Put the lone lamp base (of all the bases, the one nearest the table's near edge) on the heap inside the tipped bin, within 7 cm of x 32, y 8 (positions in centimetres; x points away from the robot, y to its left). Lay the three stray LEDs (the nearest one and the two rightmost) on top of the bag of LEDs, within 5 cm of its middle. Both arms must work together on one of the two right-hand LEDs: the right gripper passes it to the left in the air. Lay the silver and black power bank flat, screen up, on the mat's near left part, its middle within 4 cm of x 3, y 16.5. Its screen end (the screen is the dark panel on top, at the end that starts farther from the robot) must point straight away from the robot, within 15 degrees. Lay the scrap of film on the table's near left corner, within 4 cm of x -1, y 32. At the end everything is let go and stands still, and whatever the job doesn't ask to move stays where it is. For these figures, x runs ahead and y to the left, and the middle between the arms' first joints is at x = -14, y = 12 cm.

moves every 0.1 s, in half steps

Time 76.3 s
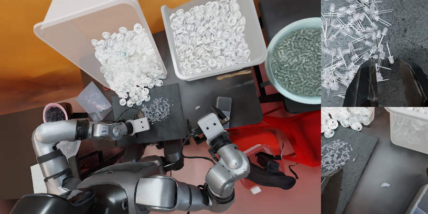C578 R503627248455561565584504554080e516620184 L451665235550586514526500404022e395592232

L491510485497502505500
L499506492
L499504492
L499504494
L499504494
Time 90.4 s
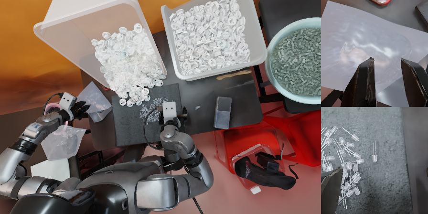C578 R478665252497581558600499508080e506633194 L379655257523587543589499454024e365585201

R486498499
R488496500
R488496500
R490496500
R492496499
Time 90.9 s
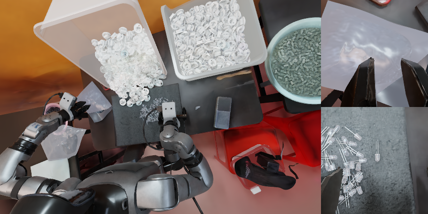C578 R477665252496581558600499508080e506633194 L379655257523587543589499454024e365585201

R492496499
R496498499
hold
hold
hold
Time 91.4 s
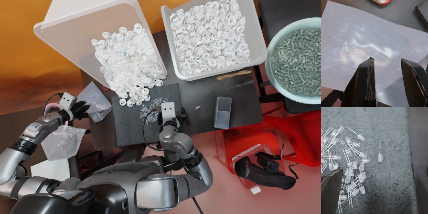C578 R476665252495581559600500509080e506633194 L379655257523587543589499454024e365585201

R500502500498500500460
R500502500498500500460
R500504502498500500460
R502506502500500498463
R503508504500500498475
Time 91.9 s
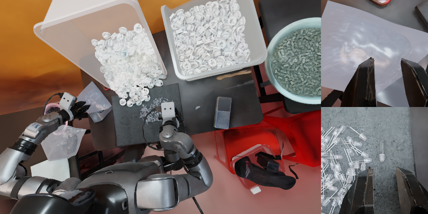C578 R476665252494581558600501509021e506633194 L379655257523587543589499454024e365585201

R501508506500500498490
R501508508
R499508508
R499510508
R499508506
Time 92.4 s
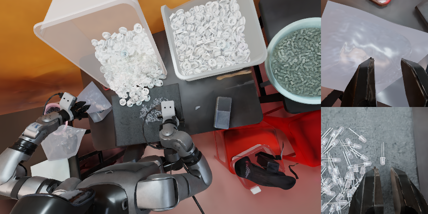C578 R475667253494582558600500509011e505634195 L379655257523587543589499454024e365585201

R499508506
R499508506
R501508508
R501510508
R501510508
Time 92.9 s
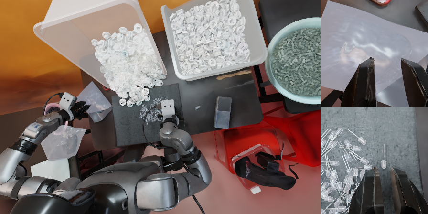C578 R475669254494582557600500509011e505634195 L379655257523587543589499454024e365585201

R501508506
R501508504
R501508504
R501510504
R500510502
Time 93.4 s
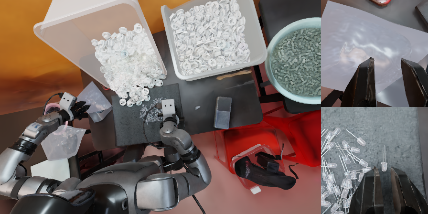C578 R475671255494582558600500509011e505634196 L379655257523587543589499454024e365585201

R500510502
R502510502
R504512499
R500500500500500500500
R500500500
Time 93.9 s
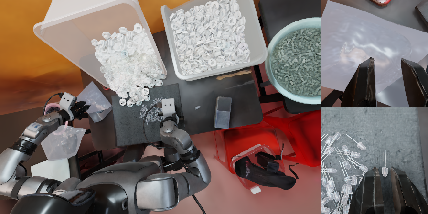C578 R475671256494580559600501509011e504634195 L379655257523587543589499454024e365585201

hold
hold
R500500500500500500490
R500502500500500500490
hold
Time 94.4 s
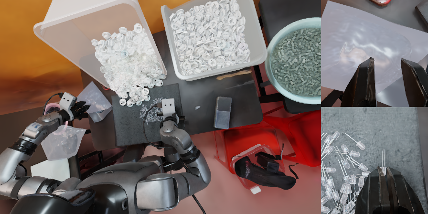C578 R475671256494581559600501509004e505634196 L379655257523587543589499454024e365585201

hold
hold
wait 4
R502484500502484502497
R502466498505468505497
R504458497510458508497
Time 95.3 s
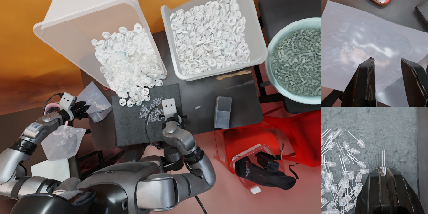C578 R476669255486580558598502520004e509631196 L379655257523587543589499454024e365585201

R500458498510456510497
R502464502512456510497
R505464507514458510497
R505468503514458512497
R507468505516458511497
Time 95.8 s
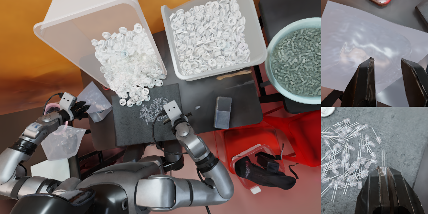C578 R475663253462576553587509549004e518620194 L379655257523587543589499454024e365585201

R514470510518458509497
R514470510518456509497
R514470508518456509497
R515472505516458507497
R515474505516458507497
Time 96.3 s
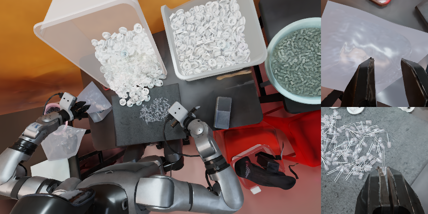C578 R477658252437566542563511577004e522611193 L379655257523587543589499454024e365585201

R517474505516458507497
R517474503516456507497
R517474503516456507497
R518476501516456507497
R520478498513458506497
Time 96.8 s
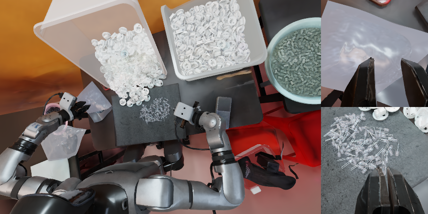C578 R479654251421557523533507594004e522611196 L379655257523587543589499454024e365585201

R520478498513456506497
R518478497513456506497
R516486501511474504497
R513492502506490501497
R509494504
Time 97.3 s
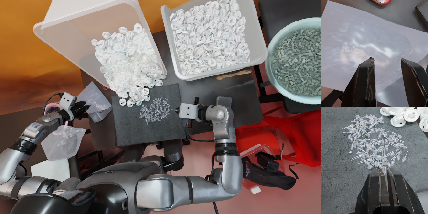C578 R481652249415553507510503599004e521613201 L379655257523587543589499454024e365585201

R507494507
R508494509
R506494509
R505494507
R503494508
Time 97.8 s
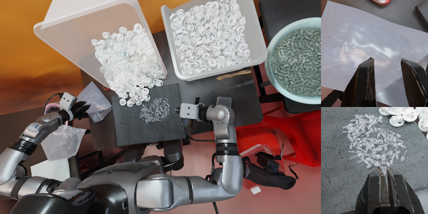C578 R481651250416553508511502599004e521613201 L379655257523587543589499454024e365585201

R503496506
hold
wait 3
L505500503502502500500e501500504
L519500515502510502500e505502513
L540500529506522501500e509506529
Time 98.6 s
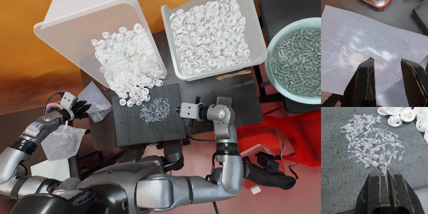C578 R482651250416553509511501599004e521613201 L381655258525587543587499451024e366585203

L563500543510536500500e514512544
L587500553514546497500e522520553
L616502554515556491500e530528562
L644500551516562485500e537536566
L666498539518566478500e545544565
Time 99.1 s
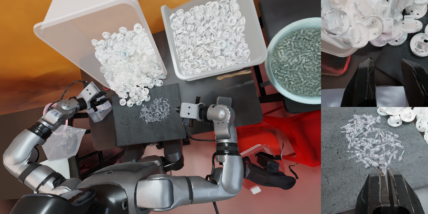C578 R482651250416553509511501599004e521613201 L407658267547582534560499420024e373591216

L681494523519566472500e550552560
L693490501516566467500e557560553
L690480485515562463500e561562544
L687468467512558457500e563562535
L669464455510550455500e564560525
